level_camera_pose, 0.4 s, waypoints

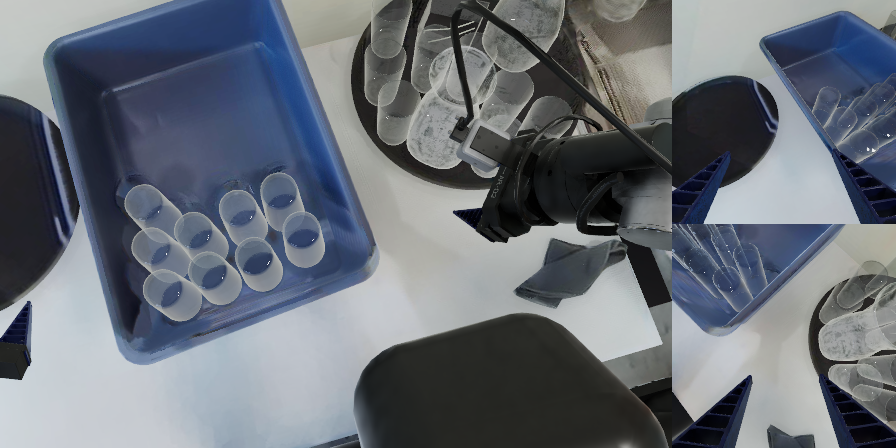R 167 773 255, -49 84 25, 43 -2 90, 69. L -406 745 107, 8 58 81, 99 2 -11, 103. Camera 1013, 0 97 26, 100 0 0
R542693314451584525543498590069 L398686277508558581599502489103

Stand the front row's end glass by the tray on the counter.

R504701303455588515531499595066
